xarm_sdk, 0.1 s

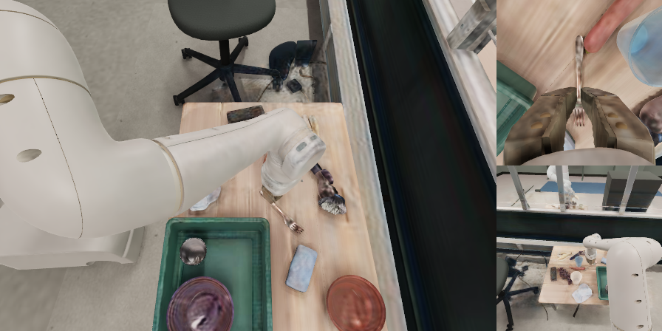R 636 -100 95, 0 0 -100, 80 60 0, 38. Camera 535 -361 792, 4 45 -89, 100 -7 1
arm.set_servo_cartesian([636.1, -99.6, 94.9, 179.9, -0.2, 127.1])
arm.set_gripper_position(207)

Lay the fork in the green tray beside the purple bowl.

arm.set_servo_cartesian([635.2, -99.4, 90.7, 180.0, -0.2, 127.2])
arm.set_gripper_position(214)
